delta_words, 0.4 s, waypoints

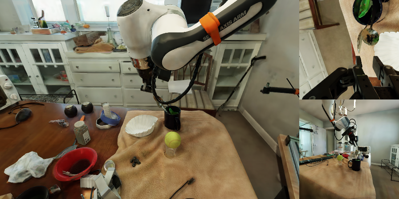R 10 279 567, 17 86 48, -30 51 -80, 25. Camera 511, -1 51 86, 100 1 0

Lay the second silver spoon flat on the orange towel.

R right 17 down 58 away 39 tipleft 2 open 1
